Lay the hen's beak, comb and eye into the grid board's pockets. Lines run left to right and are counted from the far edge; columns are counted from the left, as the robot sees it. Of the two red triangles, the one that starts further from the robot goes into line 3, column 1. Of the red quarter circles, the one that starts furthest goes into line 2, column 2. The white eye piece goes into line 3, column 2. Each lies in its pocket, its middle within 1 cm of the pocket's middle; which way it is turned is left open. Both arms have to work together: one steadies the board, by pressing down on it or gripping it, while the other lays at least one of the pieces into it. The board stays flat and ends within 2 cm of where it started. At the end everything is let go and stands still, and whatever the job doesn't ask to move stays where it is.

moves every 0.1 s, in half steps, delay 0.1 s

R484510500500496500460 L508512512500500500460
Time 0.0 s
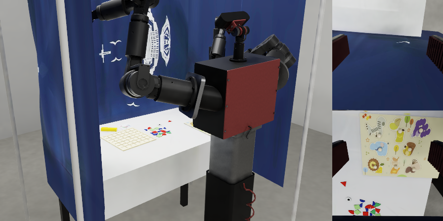C520 R572653786502600499565498424087e564625738 L409634636499600498564499423087e484519620

R467518501500492500460 L520526525498500499460
R443532499500472500461e478498455 L533546544503500497460e526544546
R426542497499454502481e481504449 L544562559507498495460e530554554
R415548495499442502500 L551574573515490492463
R413550497499434502500 L556582579523486485477
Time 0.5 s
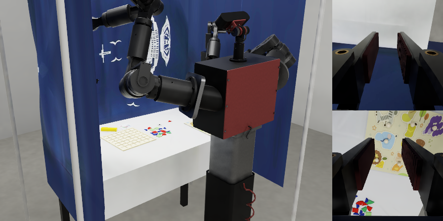C520 R559661786502600499581498442034e561626731 L415644648501600503566502425014e486525627

R419548496499434502500 L560584583527482481500
R425546496499434502500 L564586582528480477500
R426544497499432502500e515522505 L563586583531480474500
R428542498500434500500e518520513 L563584583532480472500
R429542500500434500500 L561586579529480472500
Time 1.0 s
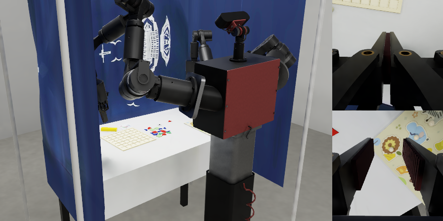C520 R537673785501600499600499501035e562630727 L429665671515594532578508438000e475529631

R429542500500434500500 L561592576528480471500e399554529
R426546500502434501500 L555600568523484473500e398578536
R423552497499434502500 L550608559521484473500
R420562498499436502500 L539602544511490481500
R418572501502436501500 L531592529503494490500
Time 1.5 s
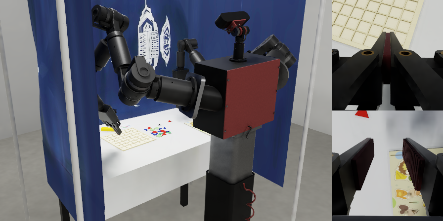C520 R518687784501600499580500560035e563630729 L442690690528579555587503451000e451544638

R432574500500460500500 L523566520
R445570500500484500500e497482519 L519546508
R463552500500492500500 L512522505
R480536499 L510506501e512514510
R490516502 L508502499e513508509
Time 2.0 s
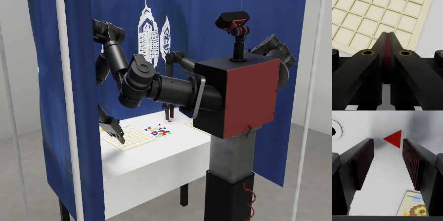C520 R504704784501600500562500579035e563627733 L445702695529577557588501453000e447556642

R496502502 L508502499
L506500500
R499496502 L507500498
R499496502 L506500500
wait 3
R499502510500504500500 L495502506
R498504517500506500500 L487506512
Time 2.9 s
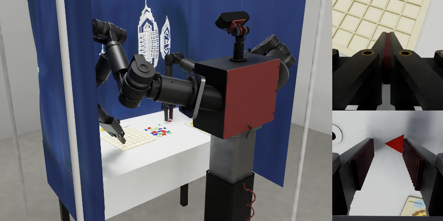C520 R503705784500600500562500579035e562626733 L445702695530577557588501453000e448557643

R500510513 L489510509
R499516507500504500500 L497512503
R500516503 L500508500
R502512501
R500506500
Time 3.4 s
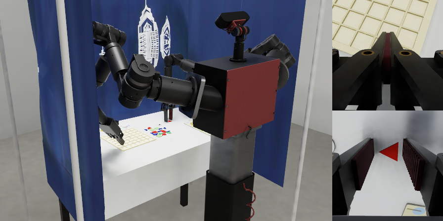C520 R502708787500600500564500577035e562625735 L444704696530577556588501453000e447560644

Le509504505
Le507504504
hold
hold
hold
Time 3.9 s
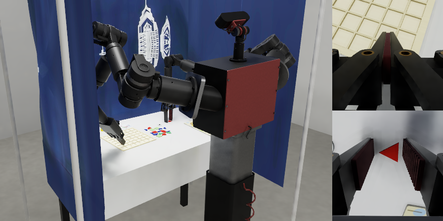C520 R502709787500600500564500577035e562625735 L445704697530577556588500452000e448560644

R500502500
R500504500
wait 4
R500500500499500502500
hold
R500502500499500502495
R500500500499498502495
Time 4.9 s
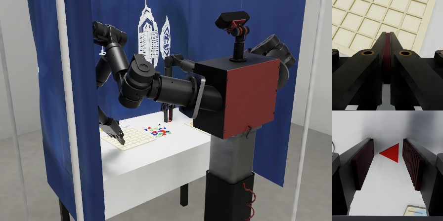C520 R502709787500600500565500576035e563625735 L445704696530577556588500453000e448560644

R500500500499498502495
R500500500500500500495
R500500500500500500495
R500500500500500500495
R498500499499500502495
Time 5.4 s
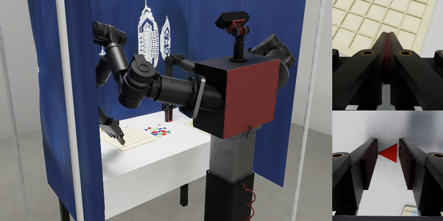C520 R503709788500600500565500576025e563625736 L445704696530577556588500453000e448560644

R498500499499500502495
R500500500500500500495
R500502500500500500495
R498500499500498500495
R498500499500498500495
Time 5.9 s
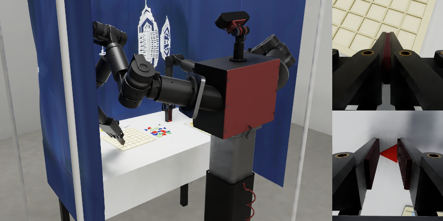C520 R502708787500600500565501576021e563625736 L445704696530577556588500453000e448560644

R500500500499500502508
hold
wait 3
R500494500 L500500500500500500507
R500488500 L500502500
R500482500
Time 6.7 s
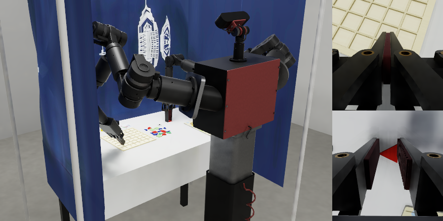C520 R502708787499600499564501576021e563625736 L445704696530577556588500453000e448560644

R500480500
R500486500 L500502500
R499496502 L500504500
R496500499
R494498498 Le510508506
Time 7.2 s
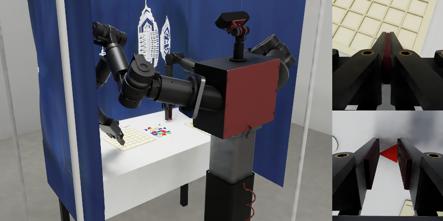C520 R502706787499600499564502577021e562625735 L444705696530577556588500453000e448560644

R490496497502500501500 Le512508508
R485496495503502503500
R481496492
R478496492503502503500
R475496489505502504500
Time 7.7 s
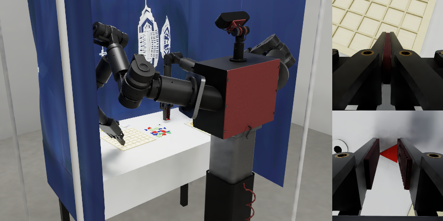C520 R498705785498600500566501576021e561624734 L445705696530577556588501453000e450561645

R472496487
R472496487503500503500
R471494488505502504500
R471496485505502504500 Le510508506
R471496485505500504500 Le512508508
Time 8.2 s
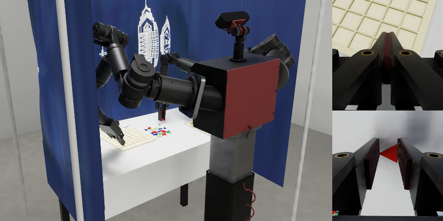C520 R491704782495600504567500574021e559623731 L445705697530577557588500453000e450561645

R472496484505500504500
R470494482503502505500
R470494482
R471496485503502505500
R469496484503500505500e499504492
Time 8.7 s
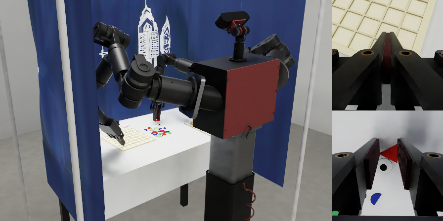C520 R483703778491599507568501573021e558621727 L445705697530577556588501453000e451562646

R470496482503500505500e500500494
R473498479503500503500
R472496481503502505500
R470496480503502505500 Le510508506
R469496481503502505500 Le510508506
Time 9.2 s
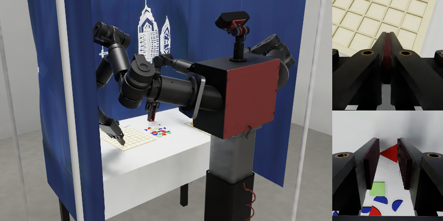C520 R475702773487599511569501572021e557621724 L445705697530577557588500453000e452562646

R473498479502500504500
R471496478503500505500e501502498
R471496478503500505500e503506500
R470498480503500505500
R470498480502502507500
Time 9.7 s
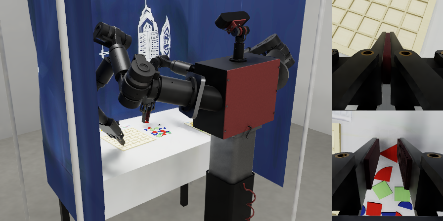C520 R468702767482597513570503572021e556621721 L445705697530577556588501453000e453563647

R470496477502500507500
R472498474500500506500
R471498475500500506500
R471496475502500507500 Le509508505
R470496474502502507500e503502500 Le510508506
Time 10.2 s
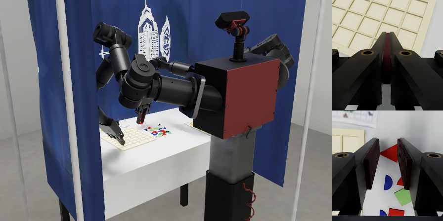C520 R460702761477596515570506571021e556621718 L445705697530577557588500453000e453563647

R471498472500502506500e502500504
R474498475503498505500
R472496474502500507500
R472498471500500506500
R472498471500500506500
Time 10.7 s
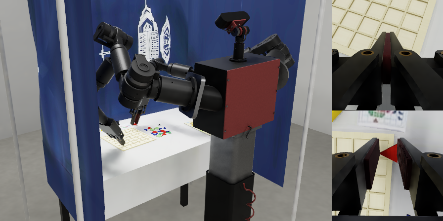C520 R452701754471594517571509570021e556621716 L445705697530577556588501453000e454563647

R472496471502500507500e501502498
R472498471502500507500e504506501
R474498472502500507500
R475498471501500508500
R475498468499500507500
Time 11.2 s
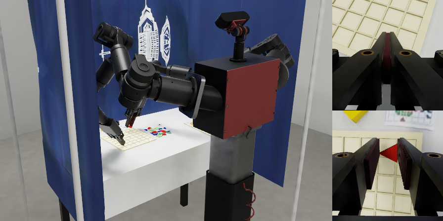C520 R445701747465592518571513570021e555621714 L445705697530577556588501453000e454564647

R475500468499500507500e498496499
R473498467500500506500e500496500 Le509508505
R474496469502500507500 Le509508505
R475496468501500508507
R476498464499500507500
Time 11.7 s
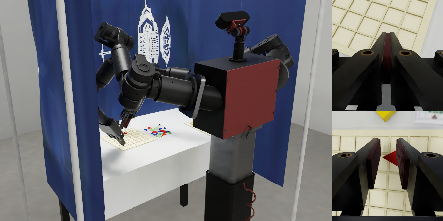C520 R438700738459589519570518569019e555621712 L445705697530577556588500453000e455564648

R476500464499500507500e500498497
R500500500500500500494
R500500500500500500495
R494500495499502502495
R497498492
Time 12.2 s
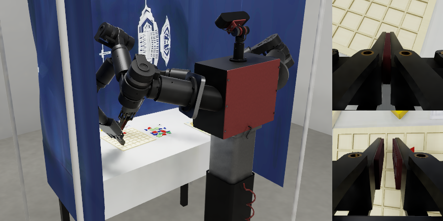C520 R435701733457588518570520569010e555621711 L445705697530577556588501453000e456564648

hold
hold
hold
hold
R512494510500500500530
R524486521500500500530
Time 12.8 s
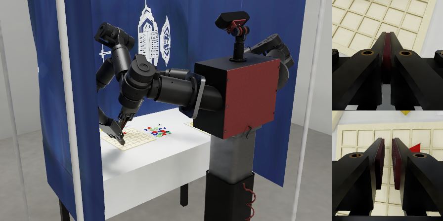C520 R435700733456588518570521569014e556621711 L445705697530577556588501453000e456564648

R547486540501496493521
R568492553500490484500
R585498567497486476500e512496569 L498488509497498500533
R594502575494484471500e506474576 L497476519496494499533
R599502585495482466500 L495470533489484498525
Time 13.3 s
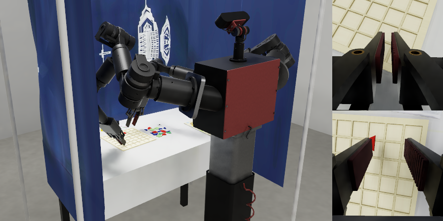C520 R452698745468594513565512575039e559625721 L444703697529578556589499455017e458563648

R597500581492480467500 L493472542480474496506
R595500579490482468500 L493476552476468498500
R595502579491484471500 L493482554474462499500
R580510566493488481500e503464537 L494490553476462500500
R565516556495494488500 L494496550477462502500
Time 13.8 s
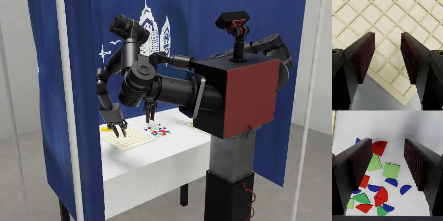C520 R477700765494600503551501586039e558611735 L441698709516587546599487490032e473557648

R547520538498498493500 L494498550479460503500
R532516525 L492500549479460506500
R514510512 L492500549481460507500e550544506
R506506502 L491500550481460507500e533550507
L491504553484458507500
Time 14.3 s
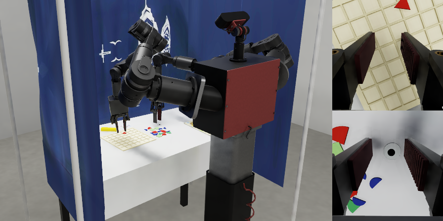C520 R486703772498600501550500587039e561614740 L439697722499595531592489537032e490567649

L492508556485460511500
L493514554488468511500
L490516552492476509500e456574512
L492518540496488505500e447550510
L494518532
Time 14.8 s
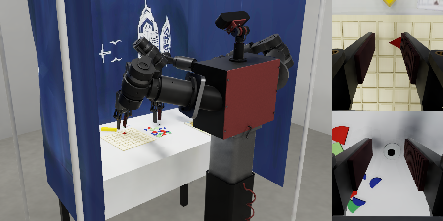C520 R486703772498600501550500587039e561614740 L437699737484597519575500566032e489586652

L497512516
L497506503
hold
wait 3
L505506497
L511512493
